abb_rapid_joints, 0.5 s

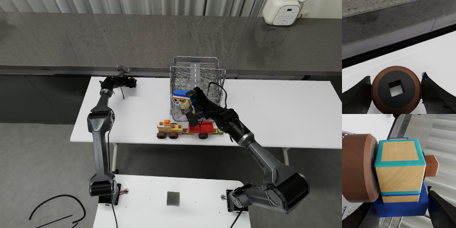R joints 33 76 -64 2 19 -100, 350 -66 297, 75 49 -45, 28 39 88, 52. L joints 9 149 -127 -46 37 60, 653 294 55, 70 -32 -64, -40 -92 2, 51. Camera -130 -2 938, 52 3 -85, 5 -100 -1
T_ROB_R: MoveAbsJ [33.3,76.4,-64.1,1.8,19.4,-100.2], vmax, fine, tool0;
T_ROB_R: g_MoveTo 51.8;
T_ROB_L: MoveAbsJ [8.7,149.5,-127.0,-45.6,36.9,59.8], vmax, fine, tool0;
T_ROB_L: g_MoveTo 51.0;

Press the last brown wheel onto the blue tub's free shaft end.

T_ROB_R: g_MoveTo 38.1;
T_ROB_L: MoveAbsJ [6.8,126.6,-102.4,-55.2,42.1,67.2], vmax, fine, tool0;
T_ROB_L: g_MoveTo 37.6;
